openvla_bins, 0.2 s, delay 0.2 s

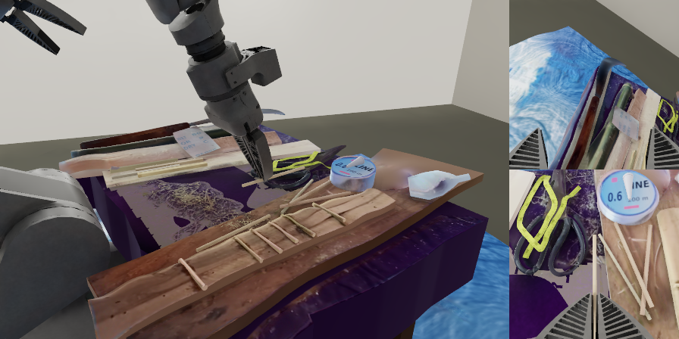R 17 5 726, 34 73 59, 57 34 -75, 4. L -401 -278 872, 65 42 64, 73 -11 -67, 119. Camera 348, 0 -92 -40

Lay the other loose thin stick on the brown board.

116 147 92 123 122 122 2 128 128 128 128 128 128 253
